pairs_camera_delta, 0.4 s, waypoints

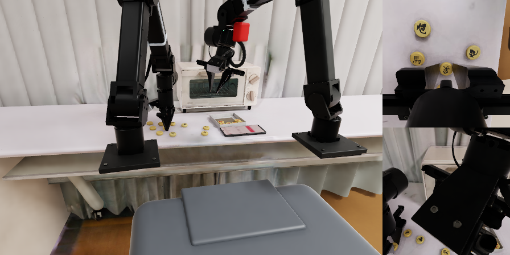R 81 -134 784, -25 94 24, 90 32 -29, 22. L -90 -3 849, 1 93 37, -1 37 -93, 25. Camera 352, 0 -92 -40

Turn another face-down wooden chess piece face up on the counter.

R: grip=+1 | L: position x=-1 y=-3 z=+8 rotation rx=+1.7 ry=-0.2 rz=+0.6 grip=-4
